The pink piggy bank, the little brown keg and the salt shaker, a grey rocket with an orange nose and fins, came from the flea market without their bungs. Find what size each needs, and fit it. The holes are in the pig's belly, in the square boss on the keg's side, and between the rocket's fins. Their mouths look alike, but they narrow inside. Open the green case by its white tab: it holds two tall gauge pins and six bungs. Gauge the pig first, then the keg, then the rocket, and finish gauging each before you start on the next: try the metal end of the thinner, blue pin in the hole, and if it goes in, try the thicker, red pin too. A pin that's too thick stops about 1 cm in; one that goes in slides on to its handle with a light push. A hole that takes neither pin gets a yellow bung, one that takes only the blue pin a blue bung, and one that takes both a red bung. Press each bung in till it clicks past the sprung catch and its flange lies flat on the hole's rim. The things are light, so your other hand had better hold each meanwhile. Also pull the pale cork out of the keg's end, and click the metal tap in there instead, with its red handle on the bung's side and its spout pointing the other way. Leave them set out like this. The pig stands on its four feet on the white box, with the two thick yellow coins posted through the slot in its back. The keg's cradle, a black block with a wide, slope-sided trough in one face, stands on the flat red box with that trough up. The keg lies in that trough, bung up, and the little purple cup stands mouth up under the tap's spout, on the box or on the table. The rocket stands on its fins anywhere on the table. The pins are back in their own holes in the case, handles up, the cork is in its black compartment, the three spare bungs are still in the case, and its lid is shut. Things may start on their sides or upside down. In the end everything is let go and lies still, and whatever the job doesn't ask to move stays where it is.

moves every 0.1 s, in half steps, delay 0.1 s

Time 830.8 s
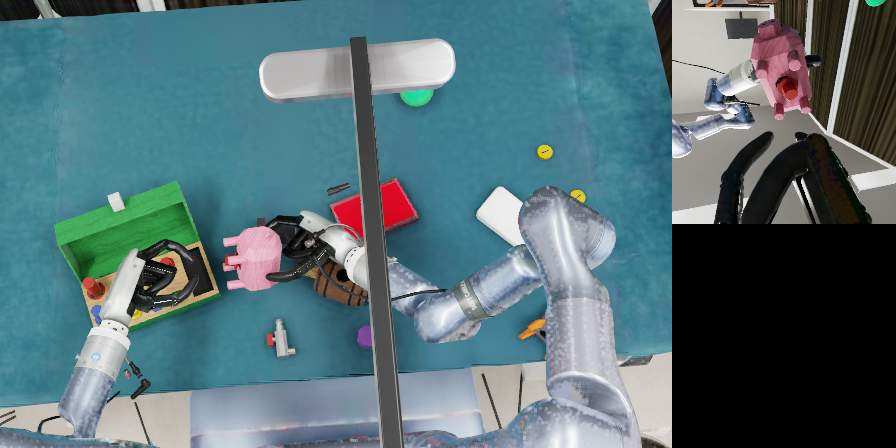C569 R476798348404509473477528593060e569726331 L449790340594481529471500596020e390728273

R555504530508512479490
R555504530508510481490
R565506531508512477490
R569506533508514477490
R567504531506514477490
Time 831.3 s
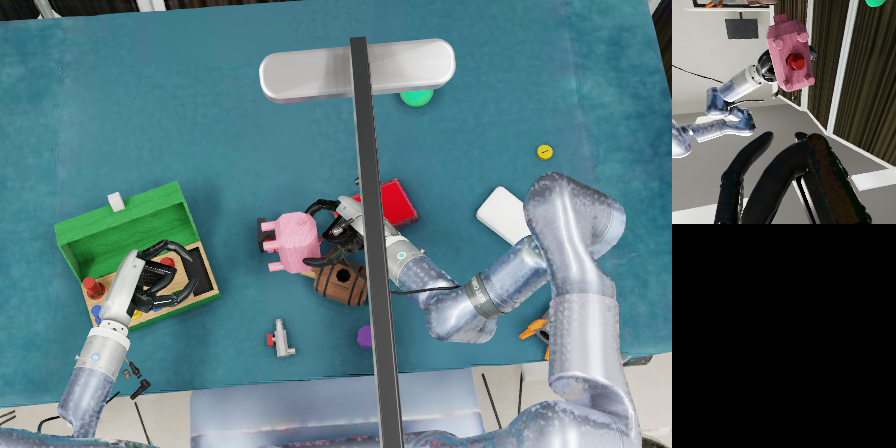C569 R490799354406531484491522597060e569717332 L449791340594482529471500596020e390728273

R571506530506514477490
R575504534506514477490
R577506530504514476490
R577506530504514476490
R577506528504514476490
